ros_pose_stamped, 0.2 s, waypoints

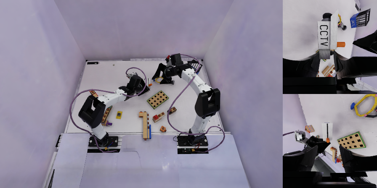R 393 -77 192, 34 63 -70, -3 -74 -68, 81. L 352 5 117, 62 -47 -63, 8 -76 64, 43. Camera -178 27 953, 51 1 -86, 0 -100 -2
right_pose: {position: {x: 0.3925, y: -0.0769, z: 0.1916}, orientation: {x: -0.918, y: 0.076, z: -0.158, w: 0.355}}
right_gripper: {position: 0.0812}
left_pose: {position: {x: 0.3518, y: 0.0047, z: 0.1166}, orientation: {x: 0.891, y: 0.149, z: 0.295, w: 0.312}}
left_gripper: {position: 0.0426}

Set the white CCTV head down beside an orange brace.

right_pose: {position: {x: 0.3958, y: -0.0614, z: 0.1857}, orientation: {x: -0.913, y: 0.067, z: -0.151, w: 0.372}}
right_gripper: {position: 0.0819}
left_pose: {position: {x: 0.3506, y: -0.0094, z: 0.1388}, orientation: {x: 0.877, y: 0.141, z: 0.302, w: 0.346}}
left_gripper: {position: 0.0000}
